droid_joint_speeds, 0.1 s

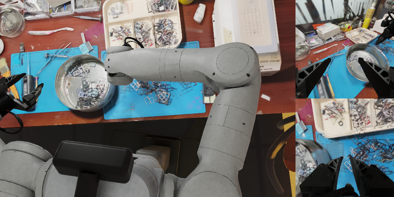R joints -11 -78 -19 -97 155 2 -64, 339 86 57, 15 13 -98, 8 -99 -12, 25. L joints 124 -80 -153 -121 2 30 -83, 252 400 176, 74 -31 -59, -38 -92 1, 82. Camera 135 -145 1019, 11 15 -98, 11 -98 -14

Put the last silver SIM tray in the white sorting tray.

[0.13, -0.33, -0.35, -0.45, 0.65, -0.81, -0.13, 0.69, 0.00, 0.00, 0.00, 0.00, 0.00, 0.00, 0.00, 0.00]
